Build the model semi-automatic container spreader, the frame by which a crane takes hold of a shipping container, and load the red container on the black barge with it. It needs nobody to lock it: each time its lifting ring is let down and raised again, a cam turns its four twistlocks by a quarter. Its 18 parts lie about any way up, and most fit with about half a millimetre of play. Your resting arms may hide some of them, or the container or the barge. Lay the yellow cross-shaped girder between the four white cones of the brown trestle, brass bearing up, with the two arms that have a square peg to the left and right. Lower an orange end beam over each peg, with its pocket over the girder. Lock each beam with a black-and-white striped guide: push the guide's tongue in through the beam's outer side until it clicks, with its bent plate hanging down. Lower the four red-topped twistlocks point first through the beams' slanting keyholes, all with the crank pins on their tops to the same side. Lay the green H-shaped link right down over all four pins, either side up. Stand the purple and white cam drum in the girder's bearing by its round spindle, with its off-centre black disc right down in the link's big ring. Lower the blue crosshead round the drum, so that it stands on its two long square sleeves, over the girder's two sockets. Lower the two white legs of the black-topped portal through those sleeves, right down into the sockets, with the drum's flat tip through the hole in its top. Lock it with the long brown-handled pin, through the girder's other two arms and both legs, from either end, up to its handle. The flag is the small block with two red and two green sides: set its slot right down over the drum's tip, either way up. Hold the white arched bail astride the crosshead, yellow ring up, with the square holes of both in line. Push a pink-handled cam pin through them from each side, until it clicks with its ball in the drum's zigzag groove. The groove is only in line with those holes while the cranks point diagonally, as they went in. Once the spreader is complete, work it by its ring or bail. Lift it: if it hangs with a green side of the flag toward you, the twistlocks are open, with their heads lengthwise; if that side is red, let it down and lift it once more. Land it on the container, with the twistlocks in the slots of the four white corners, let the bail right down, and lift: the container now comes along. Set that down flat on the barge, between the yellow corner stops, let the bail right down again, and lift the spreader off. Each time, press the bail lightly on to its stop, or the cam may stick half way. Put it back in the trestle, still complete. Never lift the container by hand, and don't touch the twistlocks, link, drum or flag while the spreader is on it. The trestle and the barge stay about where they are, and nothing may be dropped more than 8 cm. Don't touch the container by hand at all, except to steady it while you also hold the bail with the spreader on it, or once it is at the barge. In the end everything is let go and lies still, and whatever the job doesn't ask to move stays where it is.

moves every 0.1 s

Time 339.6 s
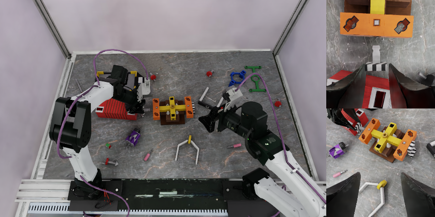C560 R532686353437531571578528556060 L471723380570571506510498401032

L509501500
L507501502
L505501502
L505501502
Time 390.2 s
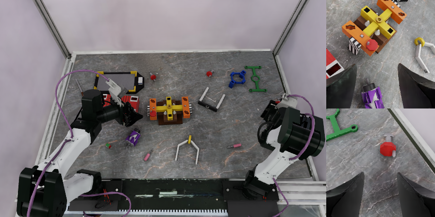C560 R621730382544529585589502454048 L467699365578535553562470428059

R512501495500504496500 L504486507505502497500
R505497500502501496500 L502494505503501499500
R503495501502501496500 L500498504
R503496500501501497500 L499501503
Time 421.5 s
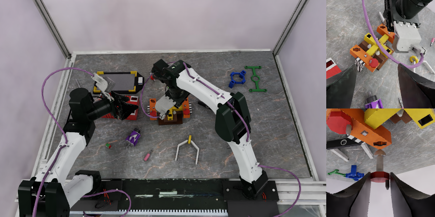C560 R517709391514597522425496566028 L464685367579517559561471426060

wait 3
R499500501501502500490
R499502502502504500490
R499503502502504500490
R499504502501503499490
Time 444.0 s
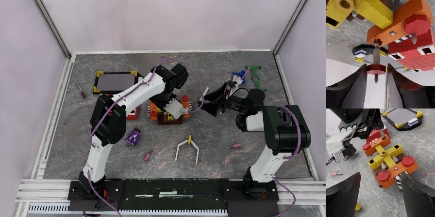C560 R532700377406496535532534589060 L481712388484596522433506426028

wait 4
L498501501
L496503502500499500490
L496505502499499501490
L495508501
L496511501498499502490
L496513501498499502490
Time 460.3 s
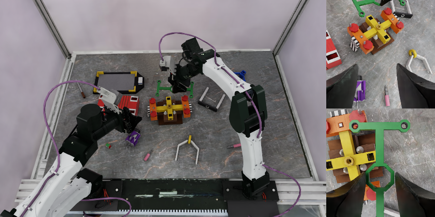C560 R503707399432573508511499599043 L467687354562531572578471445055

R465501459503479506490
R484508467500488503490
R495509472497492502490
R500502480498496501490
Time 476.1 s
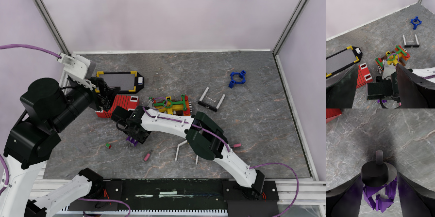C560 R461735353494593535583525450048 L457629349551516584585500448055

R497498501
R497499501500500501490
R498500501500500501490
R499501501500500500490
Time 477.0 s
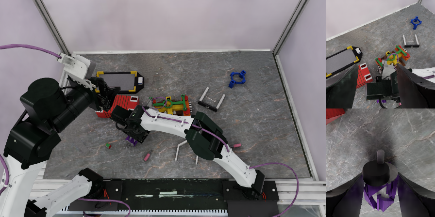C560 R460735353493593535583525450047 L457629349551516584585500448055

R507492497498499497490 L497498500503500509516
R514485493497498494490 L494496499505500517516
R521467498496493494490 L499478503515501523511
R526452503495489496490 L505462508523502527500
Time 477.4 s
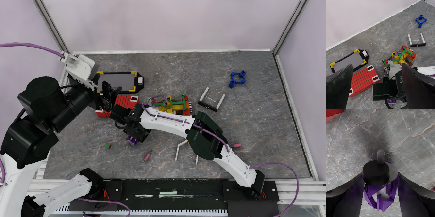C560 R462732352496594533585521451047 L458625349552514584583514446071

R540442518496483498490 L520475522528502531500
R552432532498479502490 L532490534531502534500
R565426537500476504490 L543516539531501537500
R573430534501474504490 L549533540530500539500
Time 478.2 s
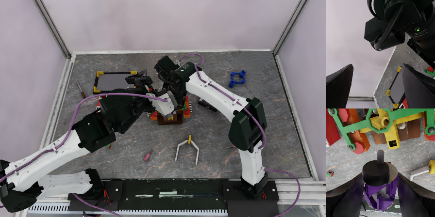C560 R501702372484595528595522480047 L487645360556512582535586463071

R558468499505478502490 L533541491533501533500
R547475495505483502490 L531545486532501532500
R526484493503487502490 L536549489529501528500
R512492492502490502490 L541549495527501523500
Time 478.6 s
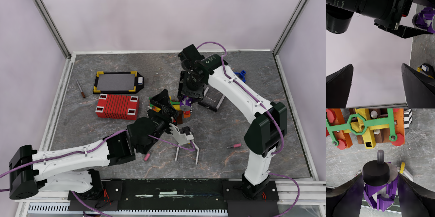C560 R515694374480593531597523491047 L498663355558510581504599484071

R502497492501492502490 L541552503522500519500
R501498492500494502490 L536555506519500517500
R500496493501496502490 L524550504513501515500
R500496494501497502490 L515546501508501514500
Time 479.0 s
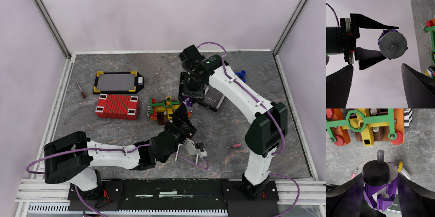C560 R516695373479594529597523495047 L512687357558513581476597502071

R500495495501497502490 L505525499505500508500
R499495498502498502490 L501509499503500503500
R499496500 L498501499
R499499501 L496501500
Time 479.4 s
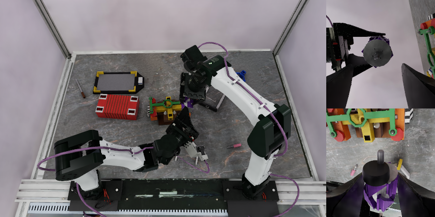C560 R516693371477593529597524497047 L513691357558512581473596505071

R499500503 L496503499
R498501503 L496504499
R498501503 L497504499
R499501502 L498502500
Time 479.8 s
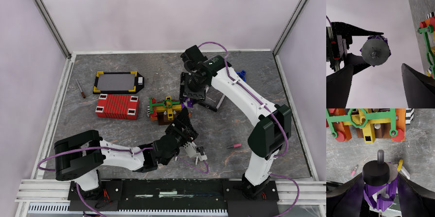C560 R516693372477593530597525498047 L512692357558513581472596505071

R499501502
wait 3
L505499508501498499500
L508498514501497498500
L511498517501496498500
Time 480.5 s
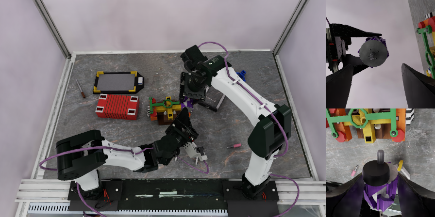C560 R516693372477593530597525498047 L513693357557513581471596505071

L513496520500496498500
L511493520500496497500
L510493518500496497500
L508497516500497498500
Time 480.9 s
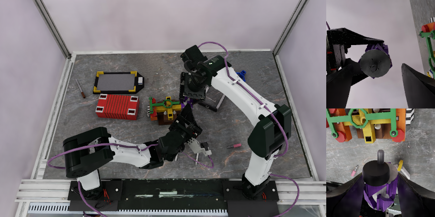C560 R516693372477593530597525498047 L516692361555512583472596505071

L508499516500497499500
L507499516500497499500
L506497513500497498500
L506496512500498498500
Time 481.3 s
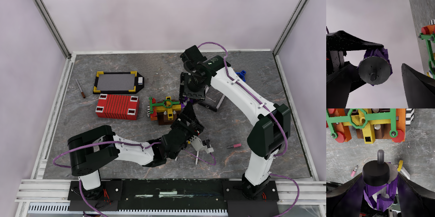C560 R515694372477593529597525498047 L517693363553512584471596504071

L506496511
L505496511
L505496510
L504497508
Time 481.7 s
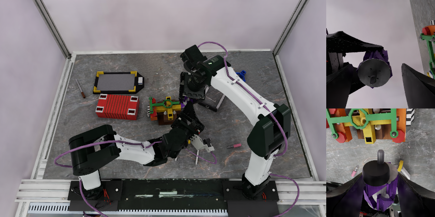C560 R515694372477593530597525498047 L517693364553512584472596504071

L504496508
L504497508
L504497508
L504498506
L503499503
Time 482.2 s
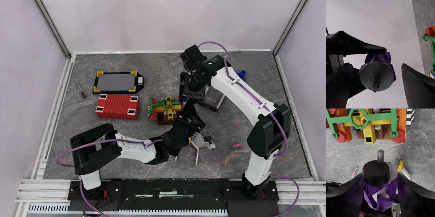C560 R515694372477593530597525498047 L518692366552511585473596504071

L502501500
hold
hold
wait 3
L500501500500500500465
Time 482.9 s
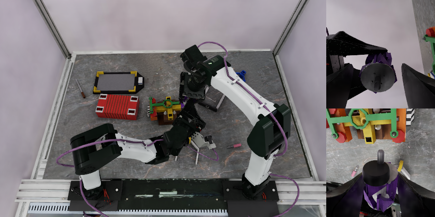C560 R515694372477593530597525498047 L518692366552511585473596504066

L500501500500500500465
L500501500500499500474
L501498499500500500487
L501499499500500500487
L501499499500500500487
L500499500
L501499499
L501499499
L501499499
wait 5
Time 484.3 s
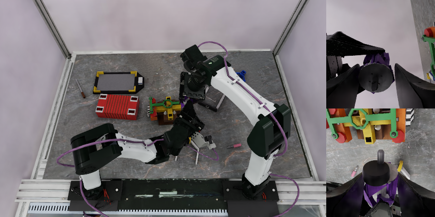C560 R515693372477593530597525498047 L518693366552512585473596503050

R500500500500500500516
R500500500500500500516
R502501497498500499514
R504502493497500498500 L499497500
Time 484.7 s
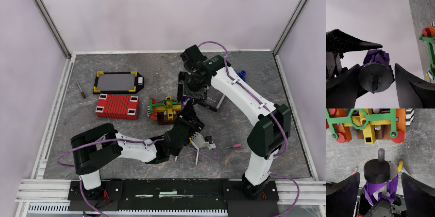C560 R516693372477593530597525498062 L518693366551513585471596502050

R507497489496500497500 L500496500
R510492486495500497500 L500496500
R513478481495500497500 L500496500
R515466478495499498500 L499496500
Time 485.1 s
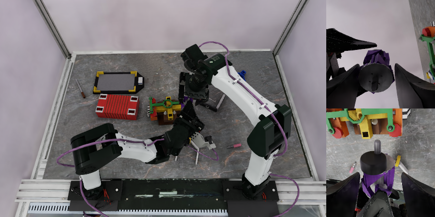C560 R517691370479594527597523497062 L518693366551513585471596502050

R520448472498496502500 L499496500
R525436466501494505500 L500496499
R527429467512487515500 L500497499
R528423473524482523500 L499498500
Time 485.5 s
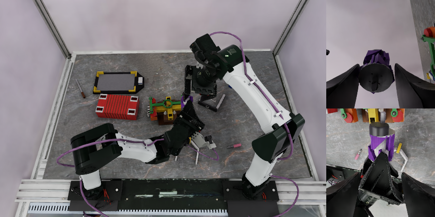C560 R522673364469590531595531503062 L518693366552512585473596503050

R525445484533477527500
R516470497538473526500
R508499506541470521500
R503510513543469518500
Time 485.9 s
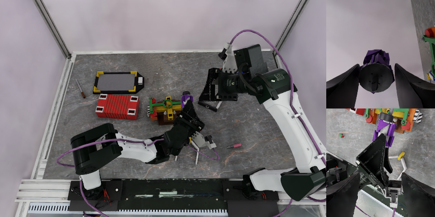C560 R532666358444568547583548530062 L518692366552512585473596503050

R503516514547471514500 L499500499
R504513511552473512500
R496516519549478509500
R488520529544482507500
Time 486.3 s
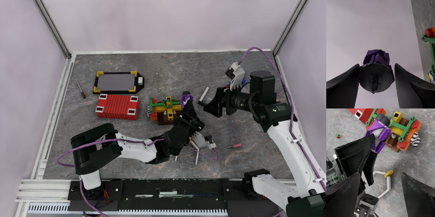C560 R535678359428544554569540560062 L518692366552512585473596503050

R481526534534485505500
R481533533526489503500
R484534519516491502500 L498505499499500503490
R488533507510493500500 L498510499498500505490
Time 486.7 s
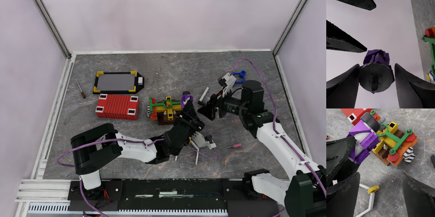C560 R531693366423535554563532570062 L518692366552512585473596503050

R491518501507494500500 L498507499496501507490
R494507500507495500500 L498503499493501508490
R496500501506496501500 L496489499490501508490
R496501500505496501500 L496472498488501505490
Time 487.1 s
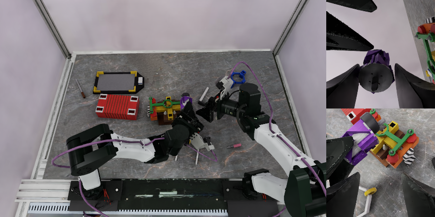C560 R530695366422533553562530573062 L517693365552520583465594499050

R497503499504497500500 L491453497486501502490
R497505498503497500500 L484444495485500500490
R498505498502497500500 L477452497480500500490
R498503499 L474464499476499501490
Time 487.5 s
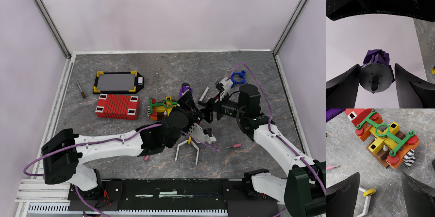C560 R530696366421531552560529574062 L515672363555525579471595490050

L480488511467497501490
L486508518459496500490
L487522521453493499490
L486534520448490499490
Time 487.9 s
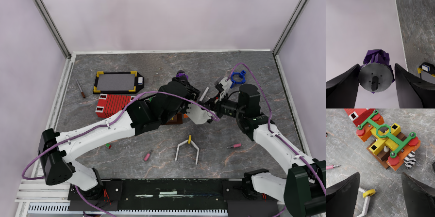C560 R529696366420530552559528576062 L512662371555544571479590461050

L481541511446488499490
L475539503446486498490
L469533492447483497490
L466526486448481496490
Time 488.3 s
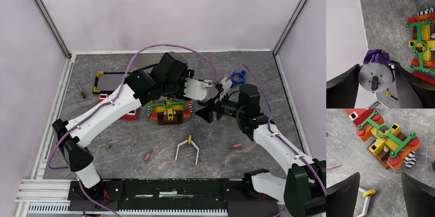C560 R529696366420530552559528576062 L508665377551565556489569429050

L468523483450480494490
L470521483452479492490
L486537499458479490490
L504550515463480487490
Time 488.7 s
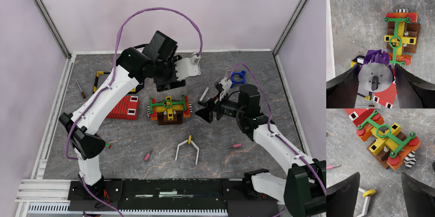C560 R529696366420530552559528576062 L501667378550578537514535407050

L512571521467482490490
L515582523470484492490
L510574516477488495490
L505563510483491496490
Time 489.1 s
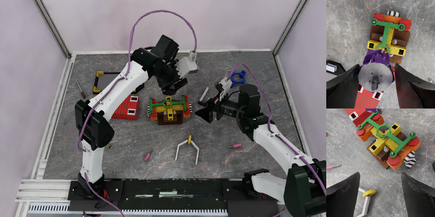C560 R529696366420530552559528576062 L503689385549584524528511405050

L500547500486494499490
L495537494488496500490
L495525494490497501490
L495520495491497501490
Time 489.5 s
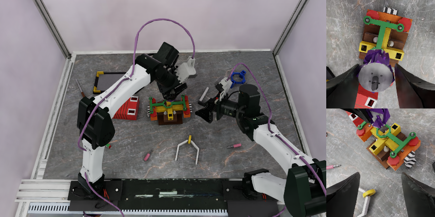C560 R529696366420530552559528576062 L503697384548585520530506405050

L495513497493497500490
L496512497493497500490
L495512497493497500490
L495512496493498501490
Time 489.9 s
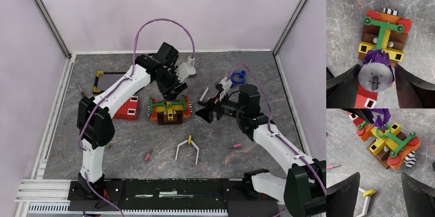C560 R529696366420530551559528576062 L503697384549585520531505405050

L495512496493498501490
L496511496494499502490
L497509495495499502490
L498505495497500502490
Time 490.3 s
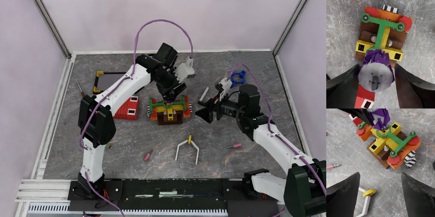C560 R529696366420531551559528576062 L502700384548586517533500406050

L498500496
L499498498
L500498499
L500498499
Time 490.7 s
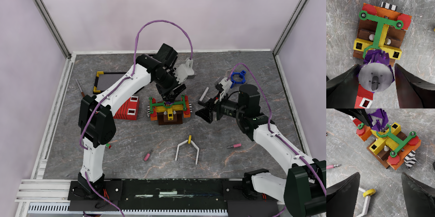C560 R529696366420531551559528576062 L502701384547587516533499406050

L501497500
L500498500
L501498500
L501498500
L500498500
L500498500
L501498500
L502499500
L503501500
L503501500
L503502501
L503500502
L503500502
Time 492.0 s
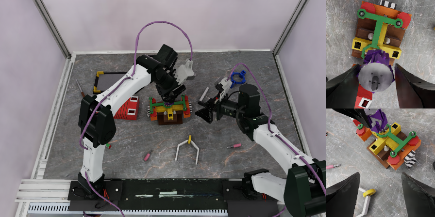C560 R529696366420531551559528576062 L501702383547587515533499406050

L503500502
L504499502
L504497503
L504496503
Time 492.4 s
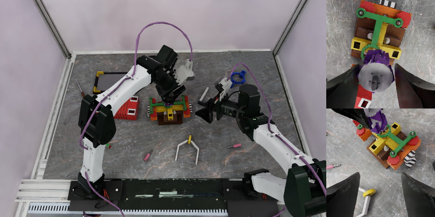C560 R529696366420531551559528576062 L501703383546587515533498406050

L503496503
L502497502
L501497501
L500498500
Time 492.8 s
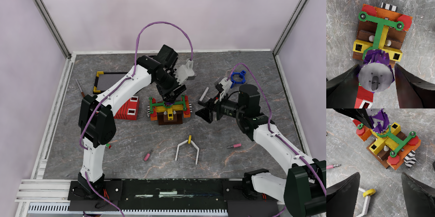C560 R529696366420531551559528575062 L502702384547587516533499406050

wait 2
L499498500
L499497500
L499497500
L499497500
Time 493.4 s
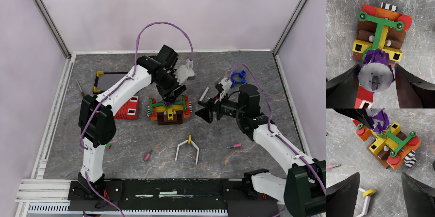C560 R529696366420531551559528575062 L502702384547587516533500406050

L499498500
hold
hold
hold
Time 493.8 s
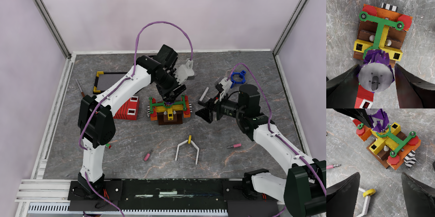C560 R529696366420531551559528575062 L502702384547586517533500406050

hold
L501503501500500499490
L503504503502500499490
L502506501
L502506500501500499490
L501505499500500500490
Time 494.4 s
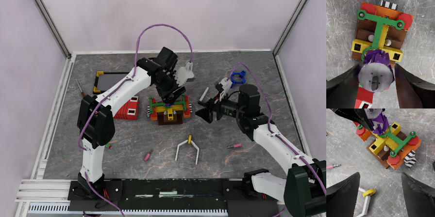C560 R529696366420531551559528575062 L502704383547587517533500406050

L501501501
L502501501
L502500501
L502501501
L502500501
L502500502
L502500501
L502500501
L501500501
L501501501
hold
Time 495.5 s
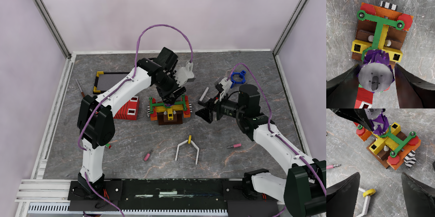C560 R529696366420531551559528575062 L502704383547587517533500406050

hold
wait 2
L500503502
L499504504501500499490
L499507503500500500490
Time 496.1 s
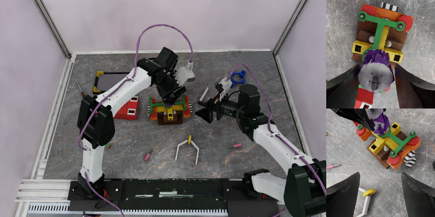C560 R529696366420531551559528575062 L502704383548586517533501406050

L498510500
L497509498
L497508498
L498504499
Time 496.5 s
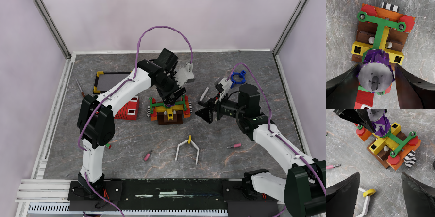C560 R529696366420531551559528575062 L502706384547586518533501406050

L498504499
L498504499
L498504499
L499503499
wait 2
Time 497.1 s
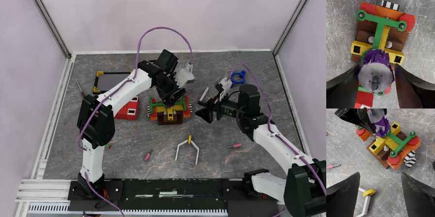C560 R529696366420531551559528575062 L502707383547587517533501406050

hold
L501501501
L502503503501500498490
L503504503
L502507502
L500505501500500499490
L500503500
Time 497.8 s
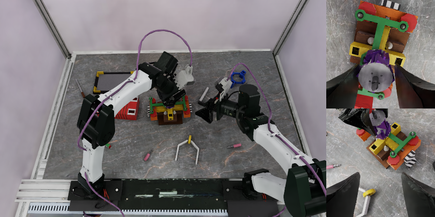C560 R529696366420531551559528575062 L502709383547587517533501406050

hold
hold
hold
hold
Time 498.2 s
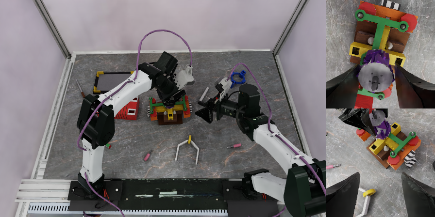C560 R529696366420531551559528575062 L502709383547586518533501406050

R507503509496505497522 L500500500500500500533
R513507518492510494522 L500500500500500500533
R523508537488516490516 L500500499500500500527
R531506554487521488500 L499501498
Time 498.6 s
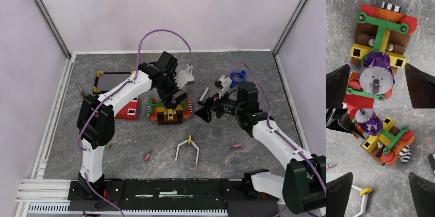C560 R531698369424537553564530570083 L503709384548586518533501406081

R541505568486525486500 L495496497
R548509571486526484500 L492490497501499500500
R554515568484526482500 L488479497503498498500
R558519565484526482500 L484471497505497497500
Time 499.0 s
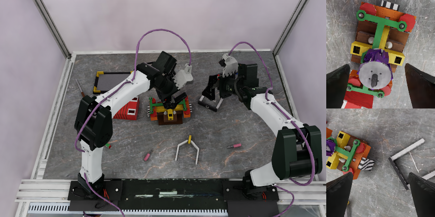C560 R545700393447556564585528545084 L501706383549585520534503406081

R564524558483525481500 L478454497509493492500
R567528552483524480500 L473442496512490489500
R571531546482522480500 L466438488512482481479
R573533541482521479500 L463437483512476475479
